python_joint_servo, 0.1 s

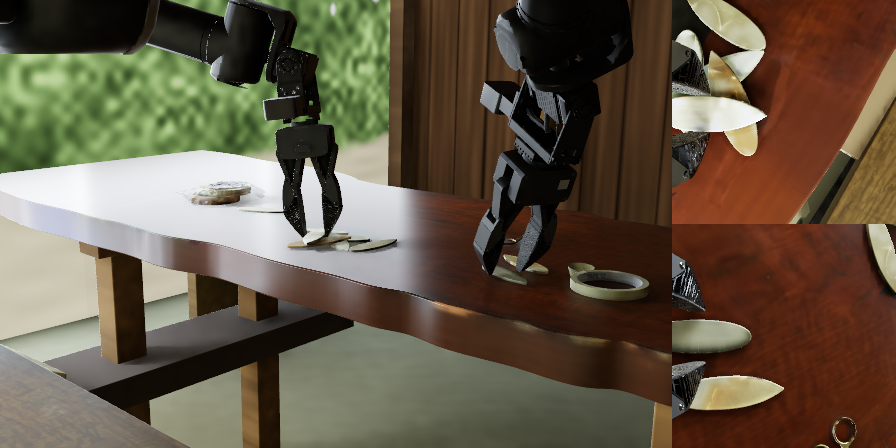R joints -70 -55 104 -82 -45 22 30, 461 -281 13, 16 35 -92, 91 -41 0, 43. L joints -55 28 -84 -83 -30 2 -67, 416 31 18, 0 -14 -99, -54 84 -12, 29. Camera -432 -838 300, 70 68 -22, 70 -72 0
right.servo_j([-1.218, -0.960, 1.810, -1.426, -0.785, 0.391, 0.525])
right.gripper.move(0.043)
left.servo_j([-0.962, 0.483, -1.471, -1.450, -0.522, 0.031, -1.171])
left.gripper.move(0.029)

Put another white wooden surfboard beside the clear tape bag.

right.servo_j([-1.232, -0.974, 1.809, -1.452, -0.787, 0.408, 0.528])
left.servo_j([-0.967, 0.492, -1.465, -1.472, -0.518, 0.038, -1.186])
left.gripper.move(0.024)
